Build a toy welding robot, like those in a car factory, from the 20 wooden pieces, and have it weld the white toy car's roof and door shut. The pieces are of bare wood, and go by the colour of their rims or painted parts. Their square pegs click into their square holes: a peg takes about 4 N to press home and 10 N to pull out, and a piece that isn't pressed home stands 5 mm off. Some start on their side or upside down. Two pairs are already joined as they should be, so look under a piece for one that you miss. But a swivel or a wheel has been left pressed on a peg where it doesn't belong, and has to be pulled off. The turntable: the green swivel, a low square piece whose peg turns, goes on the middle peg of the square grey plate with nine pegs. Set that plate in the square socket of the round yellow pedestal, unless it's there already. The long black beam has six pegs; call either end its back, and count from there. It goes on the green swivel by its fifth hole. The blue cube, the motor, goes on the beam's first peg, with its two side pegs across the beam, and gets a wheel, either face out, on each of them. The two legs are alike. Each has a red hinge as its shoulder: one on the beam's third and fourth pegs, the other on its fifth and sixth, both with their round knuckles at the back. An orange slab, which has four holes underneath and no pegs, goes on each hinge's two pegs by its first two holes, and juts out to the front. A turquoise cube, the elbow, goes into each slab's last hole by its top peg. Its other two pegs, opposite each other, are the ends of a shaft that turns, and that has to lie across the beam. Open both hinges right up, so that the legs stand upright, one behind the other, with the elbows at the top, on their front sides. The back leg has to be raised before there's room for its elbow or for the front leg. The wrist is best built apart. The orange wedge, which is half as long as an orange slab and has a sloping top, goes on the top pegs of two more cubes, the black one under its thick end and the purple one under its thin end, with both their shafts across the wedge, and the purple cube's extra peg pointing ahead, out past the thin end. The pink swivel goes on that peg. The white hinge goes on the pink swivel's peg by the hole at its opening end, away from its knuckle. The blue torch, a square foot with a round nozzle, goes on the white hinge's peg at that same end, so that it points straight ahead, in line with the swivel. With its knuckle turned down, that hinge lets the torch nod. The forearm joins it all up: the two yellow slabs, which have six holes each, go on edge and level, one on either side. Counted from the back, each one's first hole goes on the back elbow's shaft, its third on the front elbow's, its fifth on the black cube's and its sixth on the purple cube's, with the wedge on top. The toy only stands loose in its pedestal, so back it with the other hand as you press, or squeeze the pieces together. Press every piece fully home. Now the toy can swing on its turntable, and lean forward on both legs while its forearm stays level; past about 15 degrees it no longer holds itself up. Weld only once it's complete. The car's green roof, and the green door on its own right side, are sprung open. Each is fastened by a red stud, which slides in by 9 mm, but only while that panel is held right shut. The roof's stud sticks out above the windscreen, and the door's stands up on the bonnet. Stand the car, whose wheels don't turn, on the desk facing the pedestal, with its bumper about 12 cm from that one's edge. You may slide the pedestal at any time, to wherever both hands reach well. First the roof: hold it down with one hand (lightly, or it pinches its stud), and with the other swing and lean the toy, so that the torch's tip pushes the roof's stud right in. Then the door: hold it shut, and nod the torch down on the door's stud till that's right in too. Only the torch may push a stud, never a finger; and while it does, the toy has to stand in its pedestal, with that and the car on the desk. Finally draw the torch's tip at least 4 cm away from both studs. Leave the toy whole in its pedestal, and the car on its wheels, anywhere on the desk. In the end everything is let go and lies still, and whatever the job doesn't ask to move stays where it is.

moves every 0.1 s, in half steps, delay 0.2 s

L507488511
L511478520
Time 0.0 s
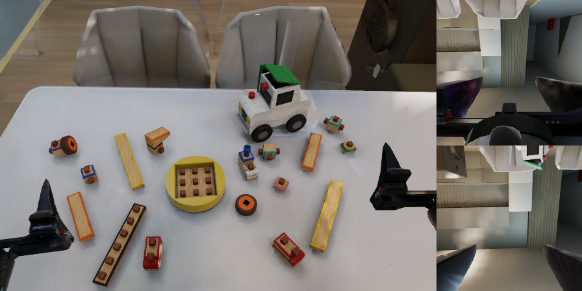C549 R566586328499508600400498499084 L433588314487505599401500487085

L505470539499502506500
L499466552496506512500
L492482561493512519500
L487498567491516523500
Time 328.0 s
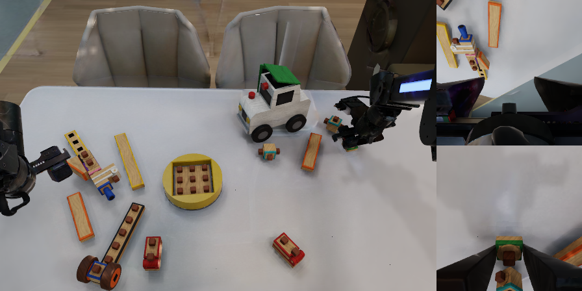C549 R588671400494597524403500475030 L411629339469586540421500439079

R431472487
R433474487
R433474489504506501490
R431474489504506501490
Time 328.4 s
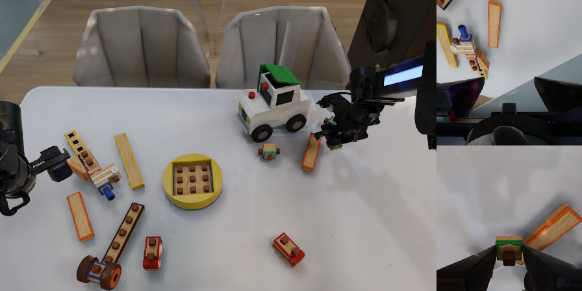C549 R576667397493597524404500473030 L411629339469586540421500439079

R431476489504508501490
R431478487504508499490
R431480487502508498490
R429480488502508500490
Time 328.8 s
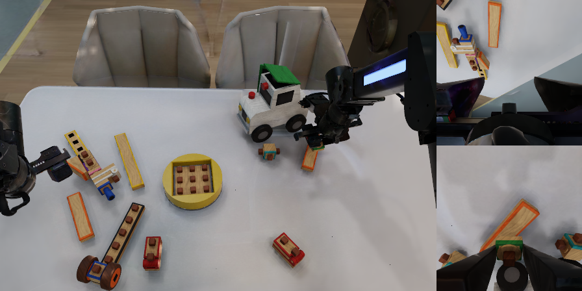C549 R562663393493597524403500475030 L411629339469586540421500439079

R429480486502510500490
R431482485502510500490
R431482485504510501490
R431484485504510499490
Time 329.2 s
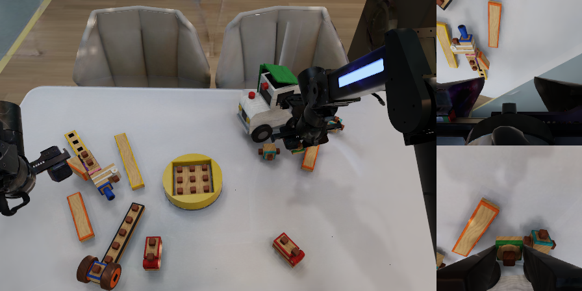C549 R548661389494597524402499479030 L411629339469586540421500439079

R431484487504508499490
R429484486502508500490
R431484485502510500490
R433484485502510498490
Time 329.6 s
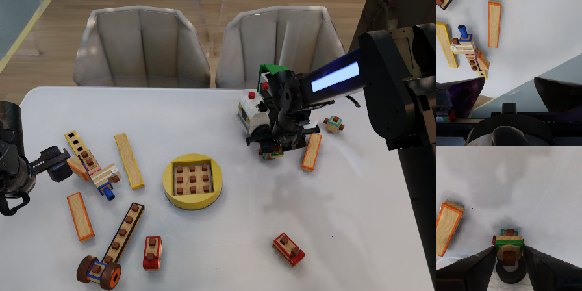C549 R533660385495597525402500483031 L411629339469586540421500439079

R432486483502510498490
R429488484502510500490
R432492481500510500490
R434496479500508498490
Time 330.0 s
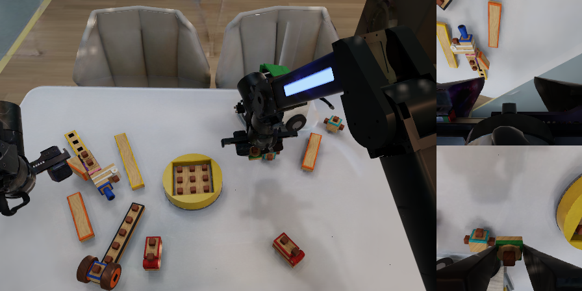C549 R521658382496597526401499486031 L411629339469586540421500439079

R434498479501508496490
R434498481500508498490
R434500481500506498490
R434502481
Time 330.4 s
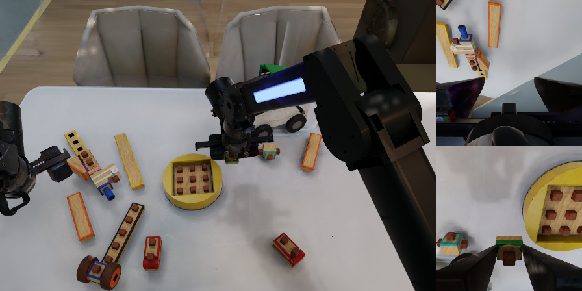C549 R505657378496597526401499490031 L411629339469586540421500439079

R434504479
R440508480
R452512483
R465512487
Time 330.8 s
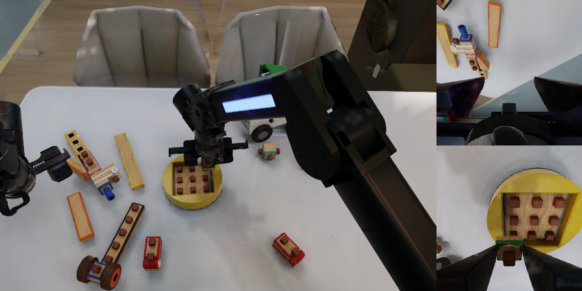C549 R491658374496597526400498491031 L411629339469586540421500439079

R475508493
R486512498
R494516499
R500518500
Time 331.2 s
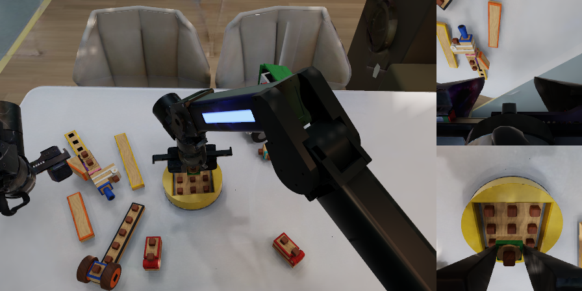C549 R483661371496597525400498491031 L411629339469586540421500439079

R498512502
R497510506
R499510506
R499512504
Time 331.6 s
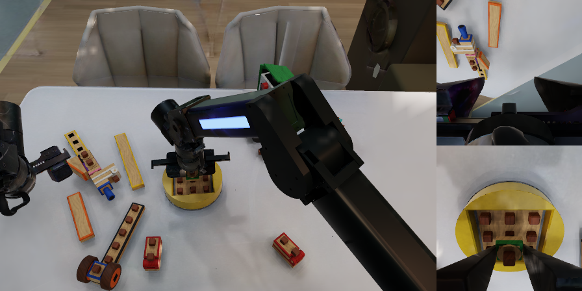C549 R483664371497597525400499491031 L411629339469586540421500439079

R501510504
R501504506
R501500506
R501496504
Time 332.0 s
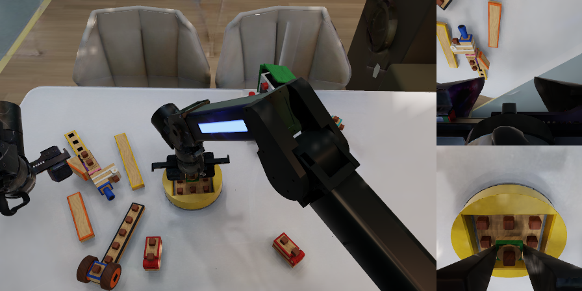C549 R483667371497597525400499491031 L411629339469586540421500439079

R501498504
R501498504
hold
hold
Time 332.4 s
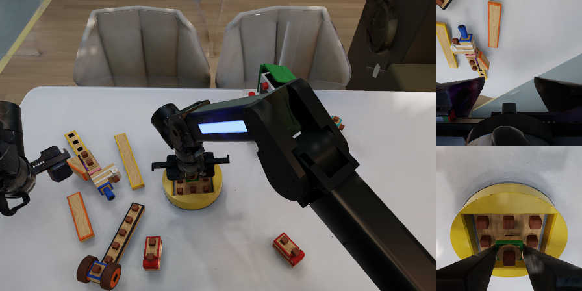C549 R483667371497597525400499492031 L411629339469586540421500439079

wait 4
R502502500
R504504503500502500490
R502504502
hold
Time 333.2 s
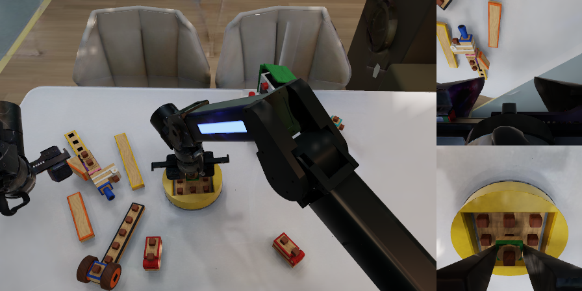C549 R483667371498596526400500492031 L411629339469586540421500439079

hold
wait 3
R501500504
R503502506502500502490
R503504506
